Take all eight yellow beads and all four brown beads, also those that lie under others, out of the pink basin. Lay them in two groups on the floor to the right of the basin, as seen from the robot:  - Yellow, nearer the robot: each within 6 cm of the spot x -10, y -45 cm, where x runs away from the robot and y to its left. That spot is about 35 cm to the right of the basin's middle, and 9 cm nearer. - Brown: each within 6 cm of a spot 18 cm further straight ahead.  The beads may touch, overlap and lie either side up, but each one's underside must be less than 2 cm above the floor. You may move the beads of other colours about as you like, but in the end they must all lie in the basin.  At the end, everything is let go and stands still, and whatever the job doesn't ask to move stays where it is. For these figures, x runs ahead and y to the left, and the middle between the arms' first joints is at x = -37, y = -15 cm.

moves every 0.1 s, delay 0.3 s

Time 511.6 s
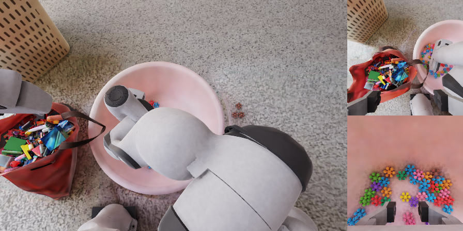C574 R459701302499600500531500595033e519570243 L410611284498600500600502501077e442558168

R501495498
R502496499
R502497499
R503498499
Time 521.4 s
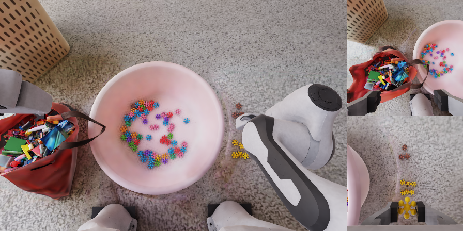C574 R574670283495600494599504485024e557553191 L410611284498600500600502501077e442558168

R500582484496502498500
R498563489497500499500
R497549494497499499500
R496533500
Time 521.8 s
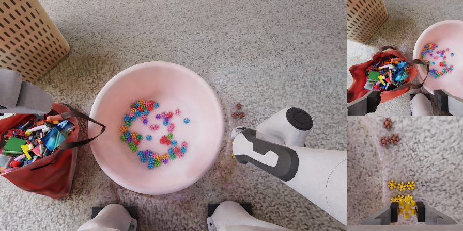C574 R577698277496600491597502476024e560553220 L410611284498600500600502501077e442558168

R499522504
R501514506
R502509507
R501505507501500500514
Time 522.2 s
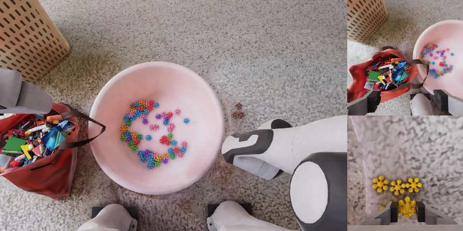C574 R576714272497599488597500477024e562560242 L410611284498600500600502501077e442558168

R501502507501500500508
R500492508
R501481509500499500495
R500460511500499500507
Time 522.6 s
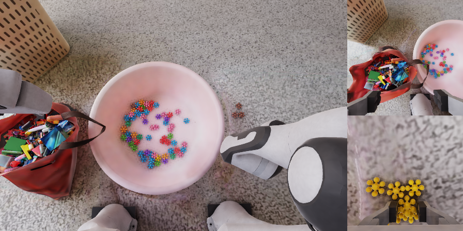C574 R576716272497599488597500476032e563562245 L410611284498600500600502501077e442558168

R498438513
R491415515501500500500
R484399514502501500500
R477392510502502499500
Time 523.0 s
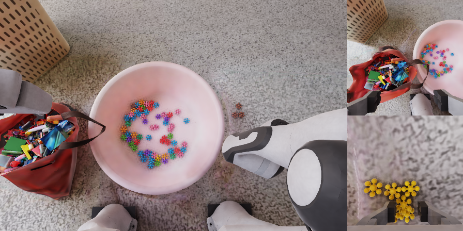C574 R579712273499599486598498478032e562559237 L410611284498600500600502501077e442558168

R474390505503501498500
R464397500502501496500
R457405497501501494500
R441424493500502494500
